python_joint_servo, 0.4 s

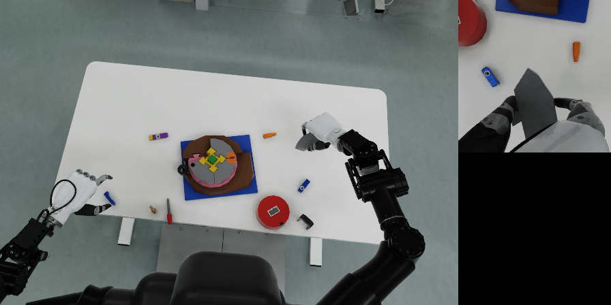R joints 80 -44 0 59 -95 17 22, 521 -252 139, -8 23 -97, 94 33 0, 44, tips 16 121 189, 18 182 205, -4 127 155, -24 136 149, -45 144 144. L joints -85 106 38 -115 96 30 -18, 296 329 180, 26 -64 -72, 94 -1 35, 68, tips 1 91 201, 0 189 213, 23 124 157, 41 135 149, 59 146 140. Camera 66 -23 1223, 34 1 -94, 9 -100 2
right.servo_j([1.402, -0.762, -0.002, 1.029, -1.665, 0.289, 0.376])
right.gripper.move(0.044)
right.move_thumb(0.016, 0.121, 0.189)
right.move_index(0.018, 0.182, 0.205)
right.move_middle(-0.004, 0.127, 0.155)
right.move_ring(-0.024, 0.136, 0.149)
right.move_little(-0.045, 0.144, 0.144)
left.servo_j([-1.482, 1.859, 0.657, -2.015, 1.680, 0.532, -0.319])
left.gripper.move(0.068)
left.move_thumb(0.001, 0.091, 0.201)
left.move_index(0.000, 0.189, 0.213)
left.move_middle(0.023, 0.124, 0.157)
left.move_ring(0.041, 0.135, 0.149)
left.move_little(0.059, 0.146, 0.140)

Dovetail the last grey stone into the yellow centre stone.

right.servo_j([1.473, -0.504, 0.022, 0.968, -1.651, 0.338, 0.320])
right.gripper.move(0.000)
left.gripper.move(0.071)
left.move_thumb(0.001, 0.092, 0.201)
left.move_index(0.001, 0.188, 0.213)
